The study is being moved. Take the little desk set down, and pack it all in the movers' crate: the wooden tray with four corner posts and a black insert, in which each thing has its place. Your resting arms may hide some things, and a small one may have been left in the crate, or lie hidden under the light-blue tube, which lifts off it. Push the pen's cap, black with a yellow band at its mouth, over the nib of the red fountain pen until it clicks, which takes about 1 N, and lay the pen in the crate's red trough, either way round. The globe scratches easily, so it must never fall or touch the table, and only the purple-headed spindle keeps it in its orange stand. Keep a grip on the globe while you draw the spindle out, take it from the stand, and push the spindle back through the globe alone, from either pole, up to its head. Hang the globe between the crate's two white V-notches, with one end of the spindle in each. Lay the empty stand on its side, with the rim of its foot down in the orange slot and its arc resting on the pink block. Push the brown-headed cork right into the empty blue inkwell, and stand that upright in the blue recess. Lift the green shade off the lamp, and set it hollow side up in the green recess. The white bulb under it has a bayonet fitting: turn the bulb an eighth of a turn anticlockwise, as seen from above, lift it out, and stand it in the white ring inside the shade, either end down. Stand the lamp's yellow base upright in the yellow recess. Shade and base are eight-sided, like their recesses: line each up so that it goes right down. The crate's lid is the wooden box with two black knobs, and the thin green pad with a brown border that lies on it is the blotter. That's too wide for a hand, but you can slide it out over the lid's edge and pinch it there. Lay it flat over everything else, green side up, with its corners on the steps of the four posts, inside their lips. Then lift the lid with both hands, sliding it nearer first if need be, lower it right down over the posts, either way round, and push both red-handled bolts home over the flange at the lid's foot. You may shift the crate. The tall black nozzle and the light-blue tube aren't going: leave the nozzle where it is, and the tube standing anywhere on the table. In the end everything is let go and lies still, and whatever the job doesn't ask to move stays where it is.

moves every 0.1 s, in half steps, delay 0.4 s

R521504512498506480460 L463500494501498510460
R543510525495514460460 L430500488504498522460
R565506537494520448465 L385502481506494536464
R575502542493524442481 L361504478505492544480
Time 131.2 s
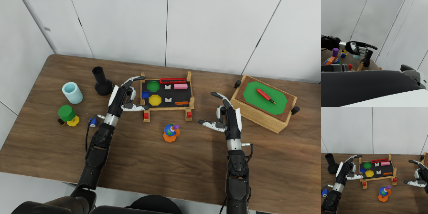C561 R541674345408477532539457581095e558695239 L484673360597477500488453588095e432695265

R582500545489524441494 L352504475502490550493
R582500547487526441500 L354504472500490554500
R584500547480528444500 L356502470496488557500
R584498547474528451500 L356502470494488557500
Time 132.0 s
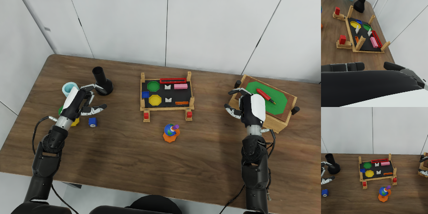C561 R569681359432549555531451582035e571689252 L440674352595529510505451587035e396682254

R568484531459544497500 L367540483469476550500
R563480527462544500500 L376554490467474546500
R555476520462542504500 L410572490464480536500
R550478514462540504500 L436586489461484529500
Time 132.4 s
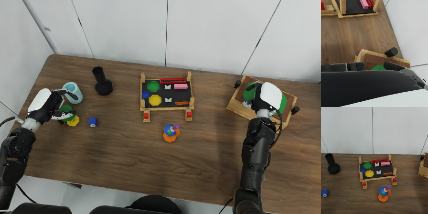C561 R588683365462578549544469584035e565684270 L412677347576563516509466594035e379668247

R534488516472532503500 L471580493468490518500e508512531
R516502518480522504500 L498564498479496510500e521532528
R500514516489510505500 L515540506490498503500
R495514513 L519528506
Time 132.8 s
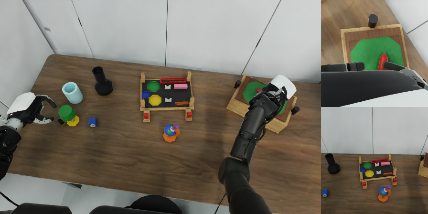C561 R603682366477592532570492571035e556673289 L393691345554583509499490600035e373659247

R499506506e477490511 L510514503e519524504
Re481492506 L502506502e514518500
R498496504 L504502504
R500496502 L502498504
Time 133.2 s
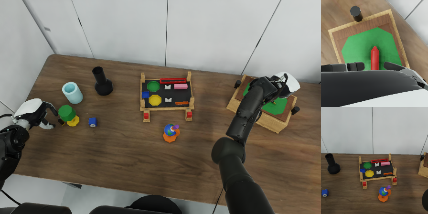C561 R604684368476594525576502565035e550664299 L393700345549587501498500600035e375662250

R504496502
R504498500
hold
hold
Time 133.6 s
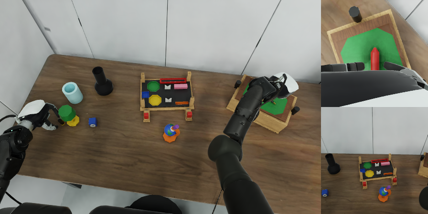C561 R604685368476594526577502564035e548663299 L394702344550587501497500600035e377665251

hold
hold
R498506504 L502508502
R495510507 L506512501
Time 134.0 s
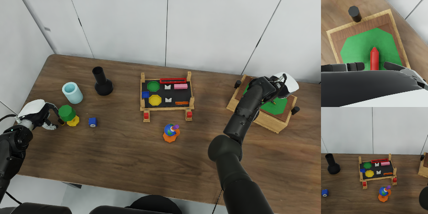C561 R604685368477594526577501564035e548663300 L394701345550587501497500600035e377665251

R493514507 L508512503
R491516505e469490508 L510514503e532538498
R492512503e465486510 L506510503502500498500e536542498
R485514506 L514510502503500494500
R489514507 L512510501
R494510503 L506508501
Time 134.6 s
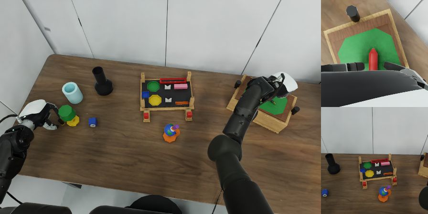C561 R605686369480595526577499564035e547662300 L394703345547588500498501600035e378667251

R496508500500500500468e481490506 L502504500500500500467e520522502
R496508498500500500468e481492506 L500502500500500500467e520520502
R490506501502500504491 L506500501502498496490
R492506501500500504491 L504500502502498498490
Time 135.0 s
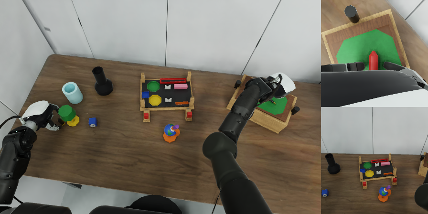C561 R603687370478594526577500564035e543660301 L396705345549587501498500600035e383672251

R496506500500500502491 L502500502500500498490
R498504500
R498504498
R496504500
